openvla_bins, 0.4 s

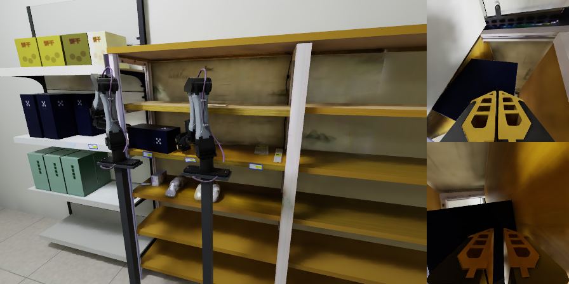R -204 12 1235, -56 16 81, 21 98 -5, 11. L -514 -82 1323, 74 14 65, 23 -97 -6, 0. Camera 359, 0 -96 -26

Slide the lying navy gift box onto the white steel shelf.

126 130 126 122 131 126 29 137 122 122 120 133 116 0
